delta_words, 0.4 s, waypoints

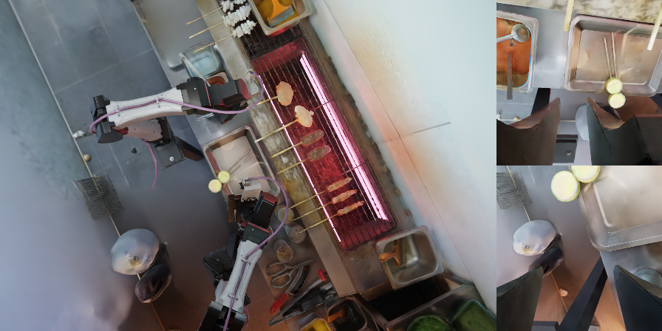R -34 1156 -92, -35 83 44, 93 34 10, 70. L -61 1044 216, 37 92 12, 53 -11 -84, 26. Camera 1364, 0 100 5, 100 0 0

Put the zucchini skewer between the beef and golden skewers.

R left 40 down 24 away 55 tipaway 7 ccw 42 tipright 5 open 1 L left 89 up 26 away 62 tipnear 11 cw 4 tipright 15 open 1
